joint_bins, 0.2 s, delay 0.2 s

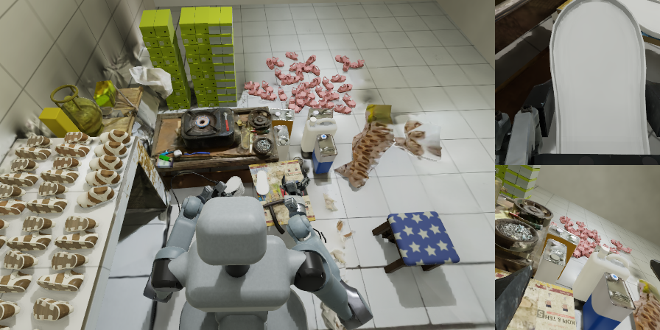R joints -85 56 22 131 3 -28 21, 492 -262 500, 99 -7 -12, 0 -87 50, 101. L joints 63 -69 -18 -106 1 35 36, 511 57 315, 62 -58 -53, -71 -70 -6, 62. Camera -166 -37 1580, 55 0 -84, -2 -100 -1

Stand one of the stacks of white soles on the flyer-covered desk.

135 130 118 120 117 132 133 255 132 123 126 121 128 128 123 53
